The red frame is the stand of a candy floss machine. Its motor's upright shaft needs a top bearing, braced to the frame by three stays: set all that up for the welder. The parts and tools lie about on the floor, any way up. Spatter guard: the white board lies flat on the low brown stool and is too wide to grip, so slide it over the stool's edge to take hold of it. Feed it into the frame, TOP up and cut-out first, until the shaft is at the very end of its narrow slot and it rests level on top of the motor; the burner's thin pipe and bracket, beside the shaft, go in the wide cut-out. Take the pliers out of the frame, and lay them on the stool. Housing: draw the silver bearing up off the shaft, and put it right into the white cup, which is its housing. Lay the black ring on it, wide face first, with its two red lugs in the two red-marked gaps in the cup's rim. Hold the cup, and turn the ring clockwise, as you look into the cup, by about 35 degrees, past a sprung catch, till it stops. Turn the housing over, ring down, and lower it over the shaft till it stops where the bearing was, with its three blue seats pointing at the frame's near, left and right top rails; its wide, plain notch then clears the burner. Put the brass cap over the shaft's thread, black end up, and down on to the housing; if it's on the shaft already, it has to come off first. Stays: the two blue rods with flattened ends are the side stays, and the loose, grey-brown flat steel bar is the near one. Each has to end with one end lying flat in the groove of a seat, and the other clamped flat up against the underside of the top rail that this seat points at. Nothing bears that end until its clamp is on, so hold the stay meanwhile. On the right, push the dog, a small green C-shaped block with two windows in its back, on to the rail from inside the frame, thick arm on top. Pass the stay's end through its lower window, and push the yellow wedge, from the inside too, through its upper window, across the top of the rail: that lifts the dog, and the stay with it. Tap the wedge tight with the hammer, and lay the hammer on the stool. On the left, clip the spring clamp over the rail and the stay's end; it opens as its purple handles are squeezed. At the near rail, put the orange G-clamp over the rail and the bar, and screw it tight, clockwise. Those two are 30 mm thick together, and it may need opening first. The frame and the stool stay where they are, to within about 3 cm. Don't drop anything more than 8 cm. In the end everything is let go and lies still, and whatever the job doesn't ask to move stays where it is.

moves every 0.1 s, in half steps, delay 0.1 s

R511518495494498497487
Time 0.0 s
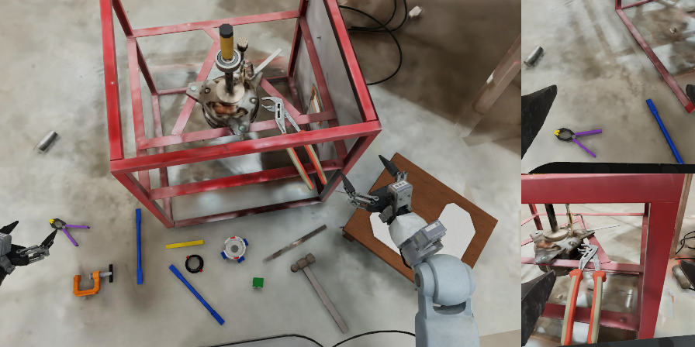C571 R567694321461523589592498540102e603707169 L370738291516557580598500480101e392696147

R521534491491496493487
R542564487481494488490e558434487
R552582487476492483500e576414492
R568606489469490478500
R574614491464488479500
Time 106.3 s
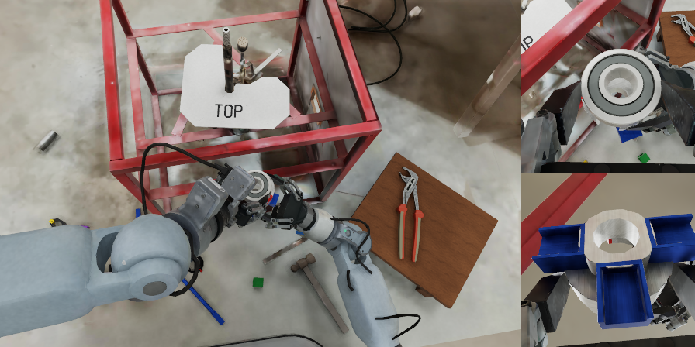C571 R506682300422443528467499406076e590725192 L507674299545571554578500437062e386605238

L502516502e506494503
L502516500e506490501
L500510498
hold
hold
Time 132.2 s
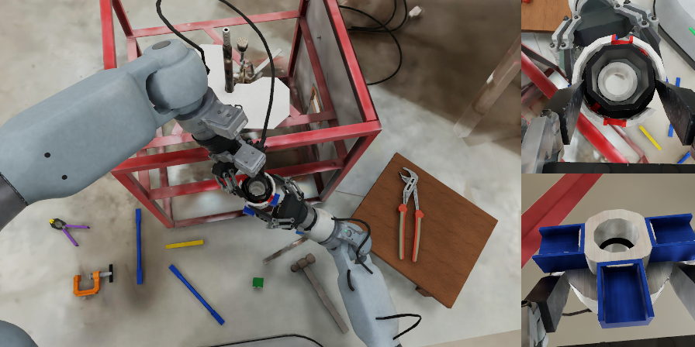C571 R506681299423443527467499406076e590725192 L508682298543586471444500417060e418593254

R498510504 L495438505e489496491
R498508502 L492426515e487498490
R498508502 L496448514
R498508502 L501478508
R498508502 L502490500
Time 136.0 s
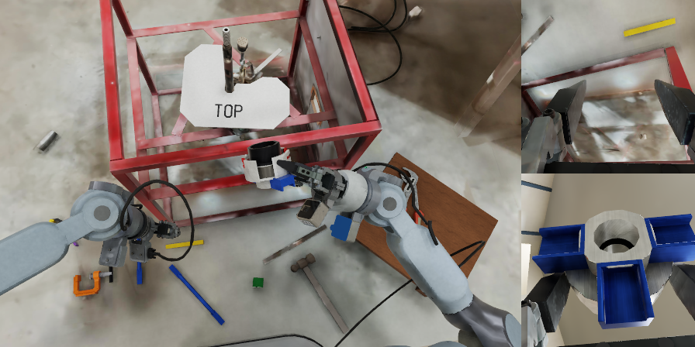C571 R507634297418444509549421463076e625695223 L452744285523597507403521515057e368642226

R473452519469474504490 L419594516517506508500
R477448523469472504490 L411596515517504510500
R480452528467474502490e498466560 L407598518519502510500
R484454530467474502490e499464554 L407600518521502513500
R490462529468474500490 L412604525523500513500
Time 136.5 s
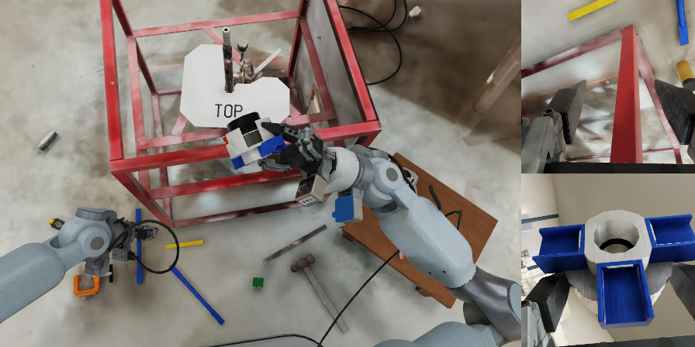C571 R501624302417445507555417499076e626687236 L433764292516596524403511524057e364650217

R496464532468474500490 L420608530525498511500
R502466531466476500490 L430608539529496508500
R506468529466478500490 L444606545531496506500
R509472527466480500490e493496519 L455598551536496503500
R510472530464482499490e490506515 L463590554537496497500
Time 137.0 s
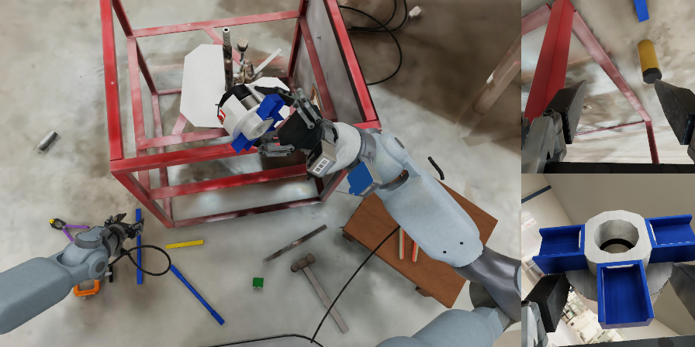C571 R499616309415448505548424543076e626679246 L415789307508584554403495522057e366661219

R513466526462484499490 L462576545537494493500e524580515
R511464524460486499490 L456562545539492491500e528586506
R508466519460490497490 L455548533534492488500
R502470514462494497490 L458538529530494488500
R499470508464496497490e506488497 L468532532521496493500
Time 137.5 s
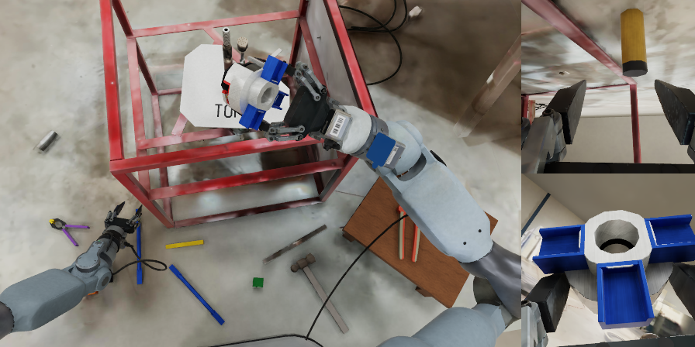C571 R500611316412454513539447575076e627676247 L407802321512558581401499516057e372679224

R495470505466498496490e504490499 L480534534510498497500e527556495
R495466505464502497490 L491518523e514538486
R493464505460504497490 L491508505
R487468504456506494490 L497506496
R485468506453510492490 L498504498
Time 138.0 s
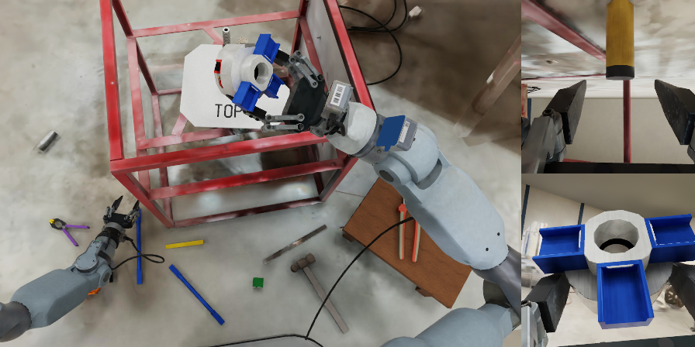C571 R497608320410468529537479591076e628671248 L404806327513551585401501514057e376688223

R483472508455514490490 L498504498
R479472507459516491490e473484553 L499504496e499512480
R479480509465516493490e470478559 L499504496e499514476
R480482514471516494490 L497504496
R481494522471518492490 L500504498
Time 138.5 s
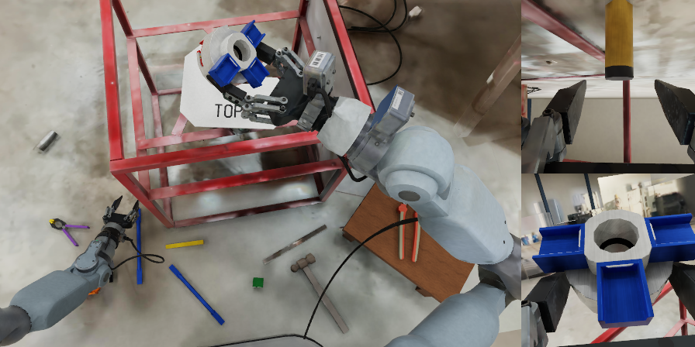C571 R492607324414494550549515586076e624665258 L404806327513551585401501514057e376690220

R481498526473520490490e471442553 L501504496
R483502538475524489490e470428548 L501506496
R484506546475526487490 L501506496e500510484
R484520562474528483490 L501504496e501512480
R484528577475530479490 L497504496
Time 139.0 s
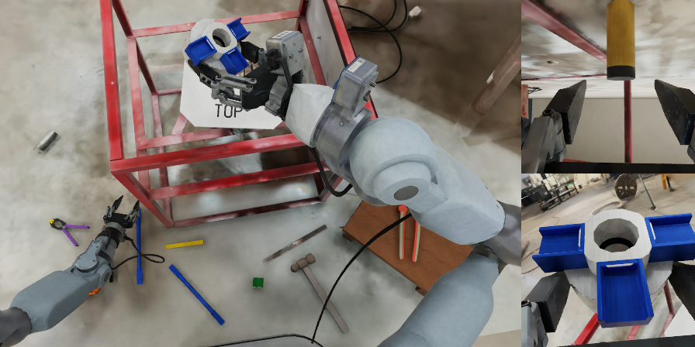C571 R487613331424518563565528570076e615654270 L404806327513551585401501515057e376690219

R487544597477536475490e431418554 L499504496
R492556610477538473490e428418545 L501504496
R501568615483536474490 L501504496
R509570618489534476490 L501504496
R515574617495530479490 L501504496e502510484
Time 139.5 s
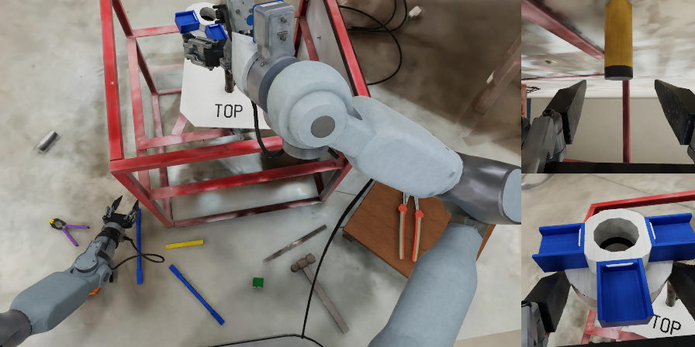C571 R483630356456549575590520540076e595637285 L404806327512551585401501514057e376691217

R519574615496526481490e456474516 L501504496e500512482
R524576608498522482490e466474510 L498502498
R531568605500520482490
R527556584502514488490
R524554568501512490490 L501504496
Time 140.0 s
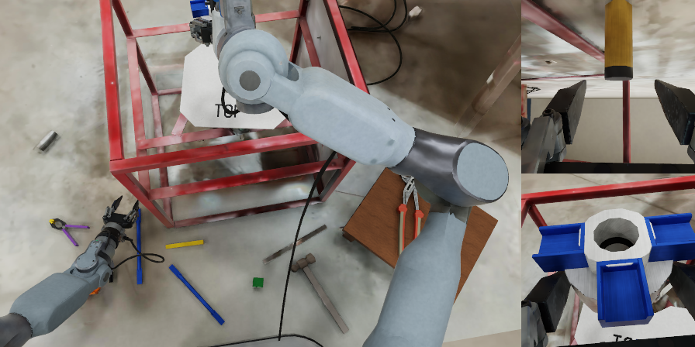C571 R487650382479557580597504523076e584634290 L404806327513551585401501514057e376692215

R515544540501508494490e492488501
R508534519e502482496
R507512509 Le502510486
R509502509 Le502510484
R505494509
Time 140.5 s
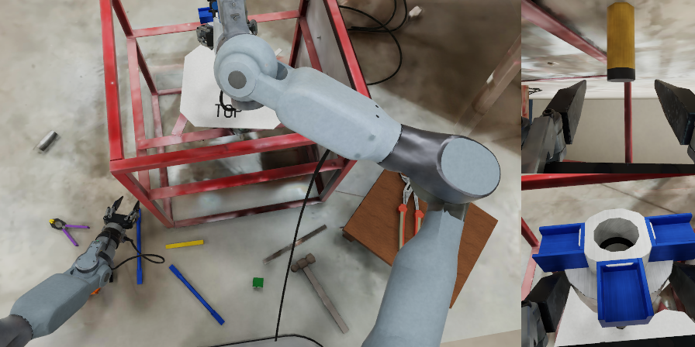C571 R489662388484558580598501519076e582634291 L404807326513551585401501515057e376693214

R505492507e502490498
R505488507e502488496
R505486507
R503484506
R503486506
